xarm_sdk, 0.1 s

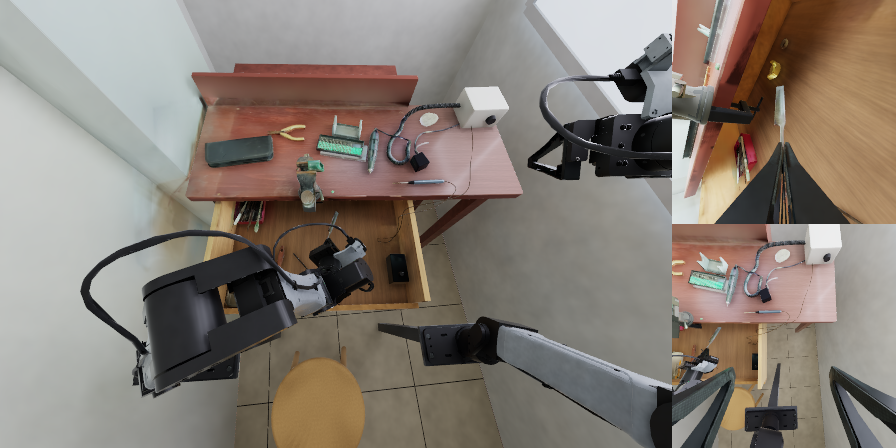R 268 -360 318, 48 -2 -88, -2 -100 2, 98. L 272 -2 -48, 84 0 -54, -46 -53 -71, 4. Camera 70 5 574, 39 -5 -92, -5 -100 3
right.set_servo_cartesian([267.5, -359.6, 317.7, 178.7, -28.9, -0.3])
right.set_gripper_position(850)
left.set_servo_cartesian([271.9, -2.3, -47.9, -127.0, -26.5, -71.5])
left.set_gripper_position(31)

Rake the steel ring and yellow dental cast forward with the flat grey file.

right.set_servo_cartesian([267.6, -359.6, 317.9, 178.7, -28.9, -0.3])
left.set_servo_cartesian([308.4, -8.6, -73.3, -121.4, -14.7, -73.2])
left.set_gripper_position(0)
